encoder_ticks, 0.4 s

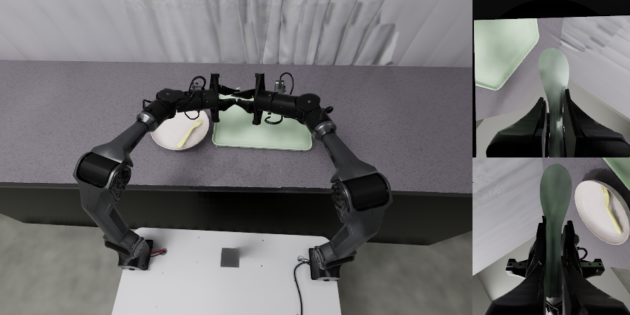R joints 17 96 -81 78 46 32, 398 -8 227, 42 86 -28, -57 1 -82, 15. L joints -18 101 -83 -80 42 -27, 429 0 206, 46 -83 -30, 55 0 83, 24. Camera -151 -37 800, 51 3 -86, 5 -100 -1
2240,3142,1124,2939,2570,2410,15,1843,3199,1103,1137,2523,1742,24

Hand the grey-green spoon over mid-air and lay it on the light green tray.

2240,3142,1124,2939,2567,2417,0,1843,3198,1108,1127,2521,1755,44
